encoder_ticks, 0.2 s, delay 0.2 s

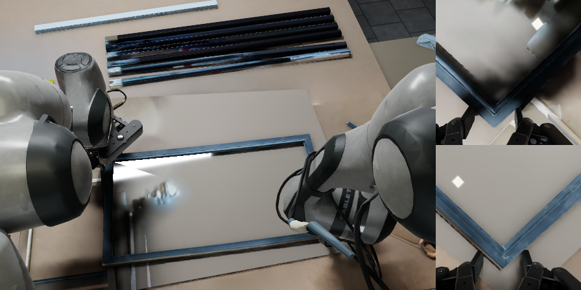R joints 16 12 -17 -163 28 173 -69, 340 -295 16, 0 0 -100, 66 -76 0, 56. L joints -1 40 -5 -106 6 146 131, 636 195 17, 0 0 -100, -64 77 0, 57. Camera -8 44 986, 54 -11 -83, -19 -98 0
2234,2181,1858,196,2365,4016,1261,56,2041,2500,1995,843,2112,3706,3534,57

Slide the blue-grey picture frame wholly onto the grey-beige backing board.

2208,2191,1856,215,2356,4008,1217,56,2029,2490,2000,823,2109,3716,3505,56
